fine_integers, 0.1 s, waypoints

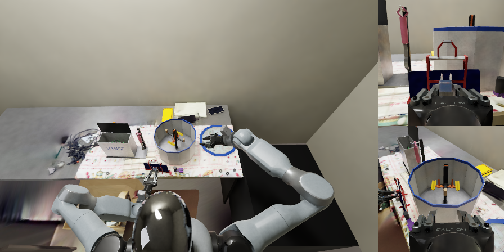R 567 -163 256, 43 63 -65, 83 -56 1, 44. L 488 161 61, 96 -19 -20, -19 -98 1, 27. Camera -51 -62 1164, 64 -2 -77, -5 -100 -2
56739,-16289,25550,-22445,-11958,-10447,4417,48783,16062,6061,23299,-2193,19018,2746

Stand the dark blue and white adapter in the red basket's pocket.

56702,-16286,25510,-22416,-11984,-10483,4392,48839,15917,5942,23247,-2105,19088,4196
